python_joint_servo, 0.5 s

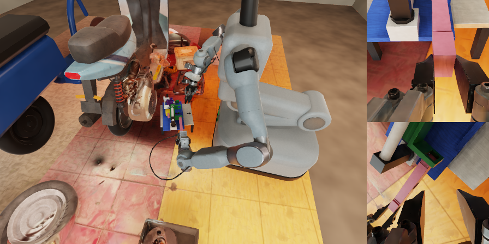R joints -33 41 -42 130 135 14 62, 261 -4 268, 17 42 -89, -46 -77 -45, 31. L joints 92 -43 -22 -88 -16 -23 51, 248 191 162, 30 -83 -47, -94 -33 -1, 18. Camera 63 880 1126, 16 -63 -76, -97 -25 0
right.servo_j([-0.575, 0.722, -0.733, 2.264, 2.358, 0.251, 1.079])
right.gripper.move(0.031)
left.servo_j([1.607, -0.758, -0.378, -1.531, -0.273, -0.400, 0.893])
left.gripper.move(0.018)

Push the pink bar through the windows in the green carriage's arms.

left.servo_j([1.601, -0.769, -0.370, -1.552, -0.257, -0.378, 0.879])
left.gripper.move(0.000)
